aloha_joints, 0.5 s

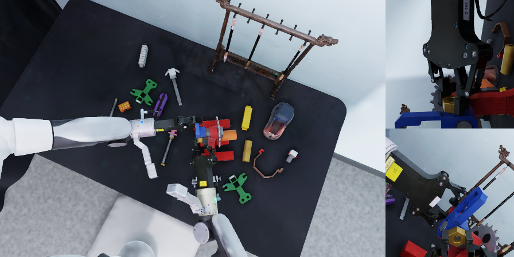R joints 24 47 -67 -101 3 -1 -30, 477 -42 164, 83 55 3, 40 -64 66, 23. L joints -64 36 105 -76 21 -4 34, 533 1 166, 58 -82 -1, 1 1 -100, 23. Camera 321 -96 1029, 21 11 -97, 48 -88 0
[-1.118, 0.627, 1.840, -1.322, 0.369, -0.076, 0.600, 0.33, 0.427, 0.812, -1.169, -1.765, 0.057, -0.024, -0.531, 0.33]

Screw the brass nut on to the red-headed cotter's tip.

[-1.118, 0.625, 1.844, -1.330, 0.374, -0.083, 0.601, 0.00, 0.327, 0.769, -1.039, -1.759, 0.475, -0.244, -0.393, 0.00]
